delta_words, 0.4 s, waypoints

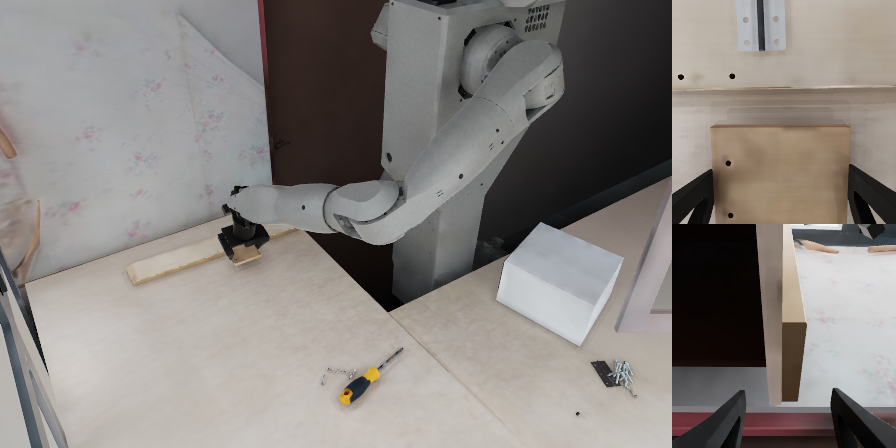R -45 965 1470, -96 -1 -28, 1 -100 0, 53. L -256 930 1228, -15 94 30, 86 -3 51, 78. Camera 969, 0 56 83, 100 0 0

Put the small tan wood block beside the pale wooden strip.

R right 0 open 1 L left 11 up 3 near 3 tipnear 2 close 13
